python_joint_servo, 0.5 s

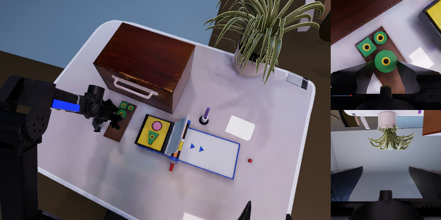R joints -3 -4 -1 -5 -4 1, 243 -268 308, 98 2 -18, -2 100 4, 90. L joints 7 136 70 2 22 -139, 439 285 39, 35 -27 -90, -61 -80 0, 45. Camera 225 -25 803, 36 14 -92, 32 -95 -2
right.servo_j([-0.053, -0.063, -0.023, -0.092, -0.062, 0.019])
right.gripper.move(0.090)
left.servo_j([0.130, 2.373, 1.216, 0.034, 0.392, -2.431])
left.gripper.move(0.045)

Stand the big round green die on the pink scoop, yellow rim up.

left.servo_j([-0.002, 2.257, 1.126, 0.013, 0.479, -2.323])
left.gripper.move(0.035)
